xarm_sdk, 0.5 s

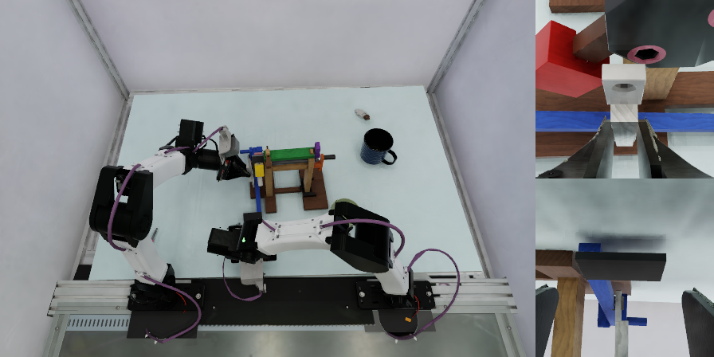R 184 74 44, 46 2 -89, -6 100 -1, 71. L 334 89 110, 4 -95 -31, -100 -4 0, 12. Camera -185 7 961, 50 2 -87, 0 -100 -3
right.set_servo_cartesian([183.7, 73.8, 43.7, -179.5, 27.4, -176.2])
right.set_gripper_position(699)
left.set_servo_cartesian([333.5, 89.0, 110.0, -179.3, -71.8, -88.5])
left.set_gripper_position(114)

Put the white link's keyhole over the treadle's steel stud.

right.set_servo_cartesian([183.7, 73.8, 43.7, -179.4, 27.4, -176.2])
right.set_gripper_position(706)
left.set_servo_cartesian([333.8, 89.2, 107.2, -179.7, -71.6, -88.0])
left.set_gripper_position(0)
